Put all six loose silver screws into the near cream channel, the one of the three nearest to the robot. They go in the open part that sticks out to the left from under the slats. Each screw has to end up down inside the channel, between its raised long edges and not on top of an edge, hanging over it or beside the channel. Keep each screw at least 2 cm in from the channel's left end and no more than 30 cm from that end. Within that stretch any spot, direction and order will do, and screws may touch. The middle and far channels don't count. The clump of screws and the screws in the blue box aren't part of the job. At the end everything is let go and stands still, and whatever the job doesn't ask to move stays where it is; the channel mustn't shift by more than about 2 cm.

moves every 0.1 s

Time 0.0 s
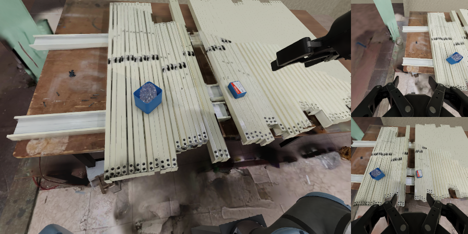C557 R570566329491589545598499522087 L391564290489588546598501521087

L498507507498499499460
L496513514497498499460
L491529531495496498460
L487542545493495497490
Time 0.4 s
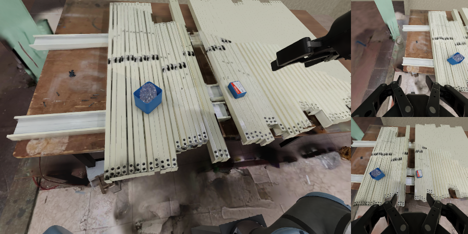C557 R570566329491589545598499522087 L390567293489589544598501522066

L483557559492494496460
L480567569490493496460
L479575575489493496472
L479580577489492496472
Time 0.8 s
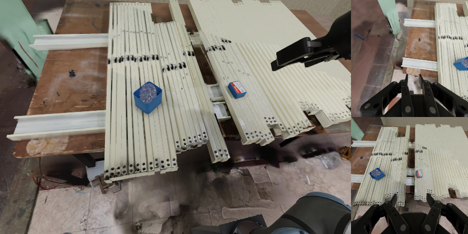C557 R570566329491589545598499522087 L385582308490593537596499527028

L480584577488492495484
L480584577488491495500
L480587575488491495500
L480589573487491495500
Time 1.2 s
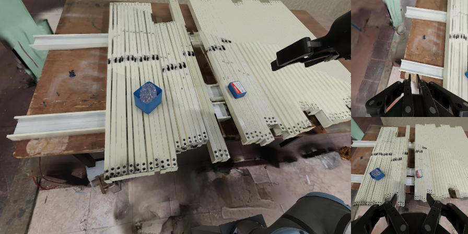C557 R570566329491589545598499522087 L379602327492596526594498534019

L481592570487491495500
L482594567487491495500
L483596563488491495500
L484598560488491496500
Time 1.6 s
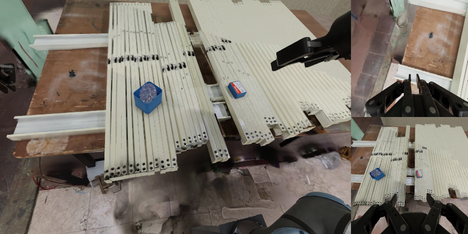C557 R570566329491589545598499522087 L375624343495599515591498541019

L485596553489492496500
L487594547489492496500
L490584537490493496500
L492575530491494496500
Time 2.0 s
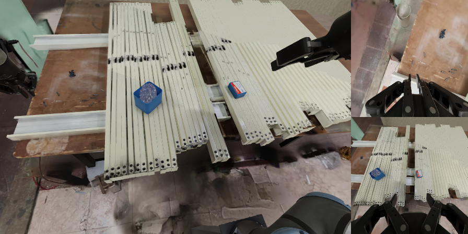C557 R570566329491589545598499522087 L371646354498600506588499548019

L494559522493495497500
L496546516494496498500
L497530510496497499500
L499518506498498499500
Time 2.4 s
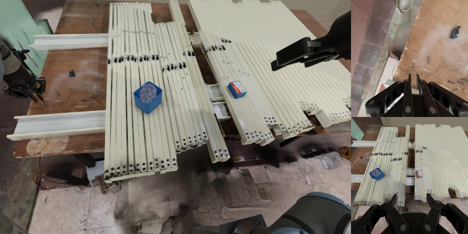C557 R570566329491589545598499522087 L370658358500600501586500551019

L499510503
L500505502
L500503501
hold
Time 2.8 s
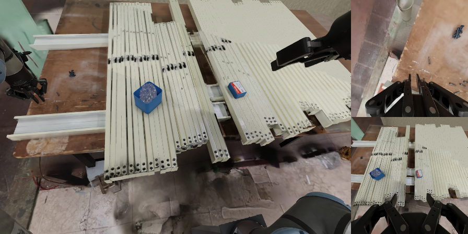C557 R570566329491589545598499522087 L370660359500600500586500551019

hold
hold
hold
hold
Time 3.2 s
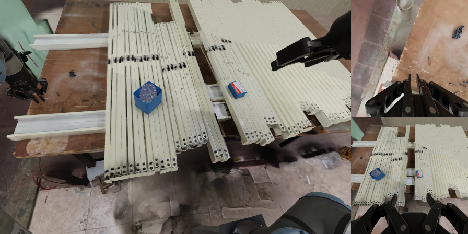C557 R570566329491589545598499522087 L370660359500600500586500551019

L508501498500506500500
L516502495500511500500
L533504490499519500500
L547505485500525501500
L553506483500529501500
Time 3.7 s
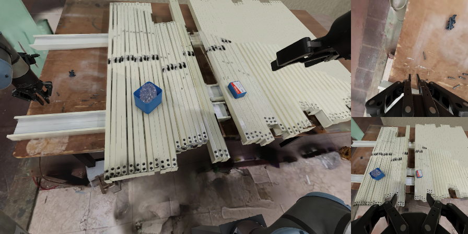C557 R570566329491589545598499522087 L377661357501600500592500540019

L553507483500530501500
L544508486500526501500
L535509489500521500500
L523507492500514500500
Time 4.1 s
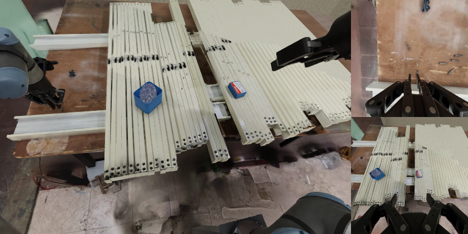C557 R570566329491589545598499522087 L388664354500600500598500519019

L514504495500508500500
L508502497500505500500
L504500498
L502499499
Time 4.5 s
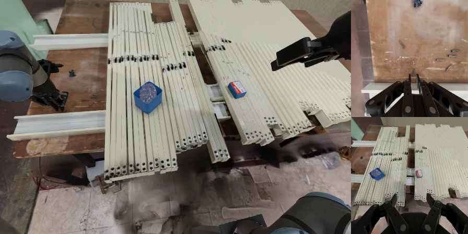C557 R570566329491589545598499522087 L390665353500600500599500514019

hold
hold
hold
hold
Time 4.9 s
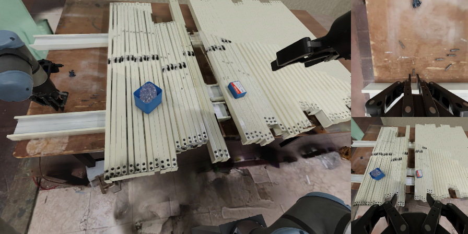C557 R570566329491589545598499522087 L390664353500600500599500513019

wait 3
L500502500
L500503501500501500500
L500504501500502500500
L500504501500503500500
L500505501500504500500
L500505502500504500500
L500506502500505500500
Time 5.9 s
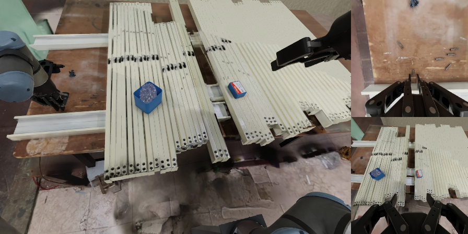C557 R570566329491589545598499522087 L390665353500600500600500510019

L500505502499504500500
L499505502500504500500
L499505502500504500500
L499504502500503500500
